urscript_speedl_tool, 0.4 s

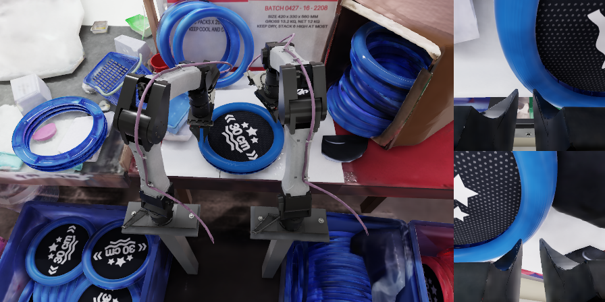R 151 794 646, 1 100 -1, 83 0 56, 19. L -105 796 568, 0 100 0, 99 0 -10, 16. Camera 867, -2 84 54, 100 3 0

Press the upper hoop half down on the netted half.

speedl(in_tool([0.000, 0.001, 0.036, 0.01, -0.01, 0.01]), a=5) # right
rq_move(201) # right
speedl(in_tool([0.001, 0.003, 0.037, 0.00, -0.01, 0.00]), a=5) # left
rq_move(211) # left
